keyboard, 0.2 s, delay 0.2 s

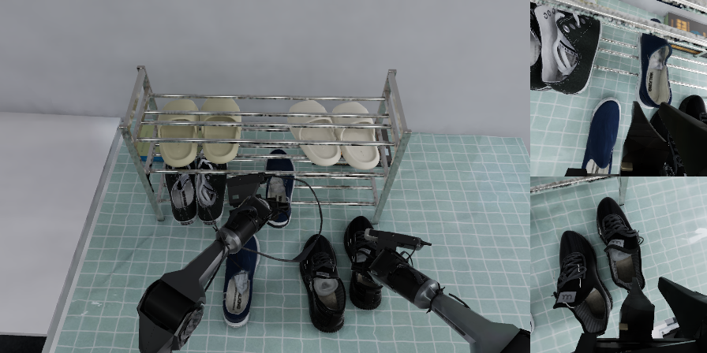R 279 985 450, 20 92 33, 95 -11 -29, 35. L -10 947 614, 7 82 56, 99 -13 7, 34. Camera 1126, 0 80 61, 100 0 0

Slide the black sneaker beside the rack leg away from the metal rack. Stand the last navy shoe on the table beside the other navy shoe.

-
